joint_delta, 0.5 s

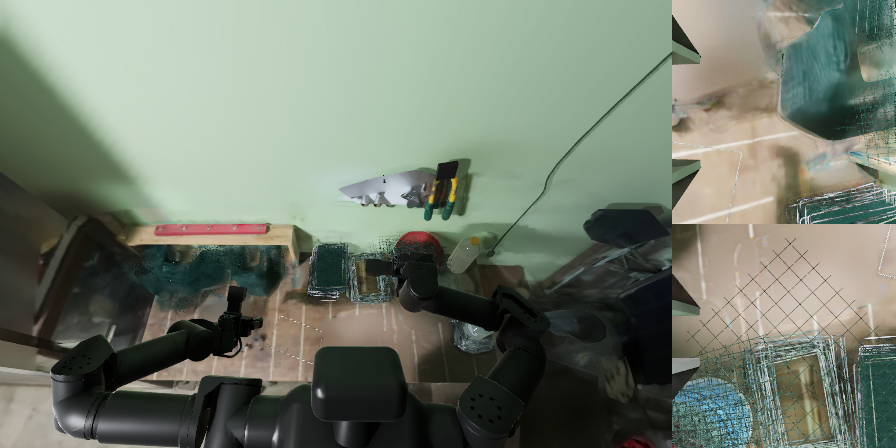R joints -61 -43 78 -122 24 80 88, 395 -155 250, 0 4 -100, 100 -6 0, 33. L joints -1 99 -45 -133 100 12 34, 291 343 175, 42 -5 -91, -10 -100 1, 70. Camera 21 23 1329, 49 3 -87, 4 -100 -1

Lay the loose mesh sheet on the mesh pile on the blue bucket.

R490447452528432567469467 L500500500500500500500501
